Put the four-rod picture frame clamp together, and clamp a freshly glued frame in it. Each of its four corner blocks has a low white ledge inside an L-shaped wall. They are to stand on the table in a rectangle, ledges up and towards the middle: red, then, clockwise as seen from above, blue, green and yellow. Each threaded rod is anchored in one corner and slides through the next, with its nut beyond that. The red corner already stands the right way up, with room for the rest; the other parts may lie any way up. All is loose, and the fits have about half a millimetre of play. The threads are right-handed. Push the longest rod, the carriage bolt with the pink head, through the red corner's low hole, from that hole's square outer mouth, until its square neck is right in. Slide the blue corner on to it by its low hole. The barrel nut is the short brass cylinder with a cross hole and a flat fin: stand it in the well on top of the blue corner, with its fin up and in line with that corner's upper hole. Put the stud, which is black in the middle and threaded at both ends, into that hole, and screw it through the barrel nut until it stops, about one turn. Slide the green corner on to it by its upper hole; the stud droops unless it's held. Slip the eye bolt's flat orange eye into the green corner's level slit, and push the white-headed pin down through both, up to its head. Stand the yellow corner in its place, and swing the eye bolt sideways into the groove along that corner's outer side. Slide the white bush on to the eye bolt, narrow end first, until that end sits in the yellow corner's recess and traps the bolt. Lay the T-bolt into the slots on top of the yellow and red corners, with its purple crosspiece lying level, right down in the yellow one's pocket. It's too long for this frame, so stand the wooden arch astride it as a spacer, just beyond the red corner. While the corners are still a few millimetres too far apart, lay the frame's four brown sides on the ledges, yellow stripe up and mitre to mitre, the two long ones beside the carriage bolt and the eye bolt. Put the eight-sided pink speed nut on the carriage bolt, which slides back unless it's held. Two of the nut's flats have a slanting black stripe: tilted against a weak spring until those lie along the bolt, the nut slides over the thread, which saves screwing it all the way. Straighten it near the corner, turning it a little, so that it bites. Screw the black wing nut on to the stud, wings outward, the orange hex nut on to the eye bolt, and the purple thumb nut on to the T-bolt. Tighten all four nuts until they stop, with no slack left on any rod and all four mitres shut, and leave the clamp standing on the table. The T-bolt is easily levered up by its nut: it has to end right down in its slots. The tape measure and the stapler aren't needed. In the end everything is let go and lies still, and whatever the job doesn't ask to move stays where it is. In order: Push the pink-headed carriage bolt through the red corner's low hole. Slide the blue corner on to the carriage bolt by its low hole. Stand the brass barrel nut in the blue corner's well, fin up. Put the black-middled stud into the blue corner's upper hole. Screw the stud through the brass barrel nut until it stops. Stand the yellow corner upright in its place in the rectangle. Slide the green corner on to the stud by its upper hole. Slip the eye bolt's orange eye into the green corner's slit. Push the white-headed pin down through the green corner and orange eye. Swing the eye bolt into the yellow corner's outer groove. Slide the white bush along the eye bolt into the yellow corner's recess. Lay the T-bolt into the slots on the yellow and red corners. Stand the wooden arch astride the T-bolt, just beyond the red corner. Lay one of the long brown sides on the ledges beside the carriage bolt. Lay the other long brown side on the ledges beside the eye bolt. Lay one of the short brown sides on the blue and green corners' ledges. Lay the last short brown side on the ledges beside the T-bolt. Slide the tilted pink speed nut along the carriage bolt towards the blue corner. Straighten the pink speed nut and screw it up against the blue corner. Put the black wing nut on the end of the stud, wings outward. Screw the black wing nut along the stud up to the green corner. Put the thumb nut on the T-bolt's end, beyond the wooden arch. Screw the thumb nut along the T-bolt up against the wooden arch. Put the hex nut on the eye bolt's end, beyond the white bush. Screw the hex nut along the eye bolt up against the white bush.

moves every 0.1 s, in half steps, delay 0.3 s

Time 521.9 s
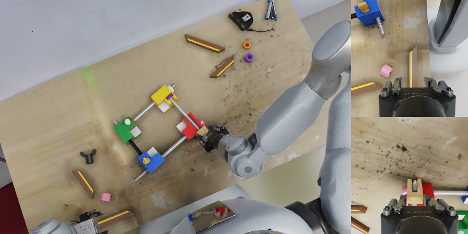C578 R524798302468586539425502434036e597678324 L446794228524597509538499408049e391651176

R498506499e511510494
hold
hold
hold
